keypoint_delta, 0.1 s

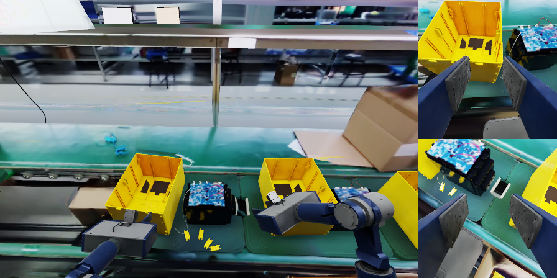R 176 600 343, -29 81 51, 87 0 49, 49. L -212 604 318, 7 65 76, 100 0 -9, 37. Base. Camera 854, 0 65 76, 100 0 0

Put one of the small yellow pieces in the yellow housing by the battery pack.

R500500500504500503496500498 L500500500496500500505500500 B509498500
